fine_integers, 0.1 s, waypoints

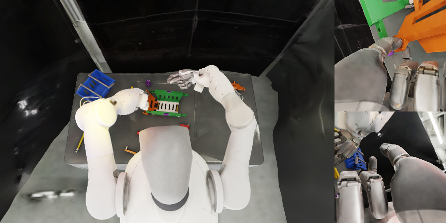R 537 -23 256, -47 87 11, -45 -35 82, 19, tips -46 -79 197, -43 -105 196, -25 -77 96, -5 -80 91, 13 -87 82. L 545 119 67, 26 -61 -75, 8 78 -61, 6, tips -40 87 190, -40 102 191, -25 77 98, -4 79 93, 14 85 83. Camera 47 2 1210, 32 -1 -95, -3 -100 0
53740,-2348,25602,-10636,17478,22838,1882,-4581,-7950,19661,-4297,-10467,19550,-2550,-7749,9643,-528,-8044,9080,1285,-8655,8153,54547,11870,6669,-132,27001,-9484,634,-3966,8719,19049,-4019,10177,19064,-2527,7705,9803,-410,7919,9317,1440,8473,8251

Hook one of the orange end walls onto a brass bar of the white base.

53744,-2362,25601,-10644,17507,22831,2093,-4534,-8036,19626,-4260,-10356,19502,-2550,-7749,9643,-528,-8044,9081,1285,-8655,8153,54397,11585,6365,-149,27047,-9537,0,-3991,8684,19070,-4014,10164,19056,-2527,7706,9803,-409,7918,9318,1440,8473,8251
